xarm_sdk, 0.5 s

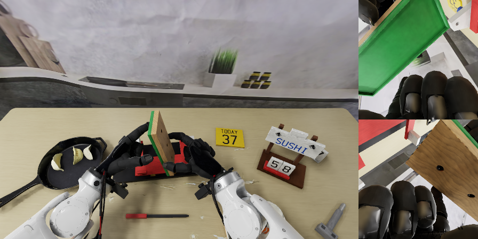R 466 17 158, 2 99 -17, -100 1 -1, 69, tips -68 -118 189, -52 -211 191, -26 -129 97, -21 -133 86, 2 -125 79. L 464 53 193, -1 -99 16, 100 -1 -1, 83, tips -73 96 197, -49 201 201, -20 121 110, -9 124 99, -1 121 84. Camera 163 -12 615, 70 1 -72, 0 -100 -1
right.set_servo_cartesian([466.0, 16.9, 158.0, -177.5, 80.5, -88.4])
right.set_gripper_position(622)
right.move_thumb(-67.8, -117.7, 188.6)
right.move_index(-51.6, -210.7, 191.5)
right.move_middle(-25.6, -129.2, 97.4)
right.move_ring(-20.9, -133.4, 86.3)
right.move_little(2.0, -124.8, 79.2)
left.set_servo_cartesian([463.7, 52.9, 192.8, -5.0, 80.9, -95.8])
left.set_gripper_position(729)
left.move_thumb(-73.4, 96.3, 196.7)
left.move_index(-49.1, 201.4, 201.4)
left.move_middle(-20.3, 121.2, 109.5)
left.move_ring(-8.7, 123.6, 98.9)
left.move_little(-0.5, 121.5, 84.1)

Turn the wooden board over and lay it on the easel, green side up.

right.set_servo_cartesian([466.0, 16.9, 157.8, -177.4, 80.4, -88.2])
right.set_gripper_position(242)
right.move_thumb(-68.1, -117.6, 188.5)
right.move_index(-52.2, -211.2, 191.4)
left.set_servo_cartesian([464.4, 38.4, 196.6, -1.9, 80.9, -93.1])
left.set_gripper_position(393)
left.move_thumb(-62.3, 102.9, 200.7)
left.move_index(-39.4, 192.3, 202.4)
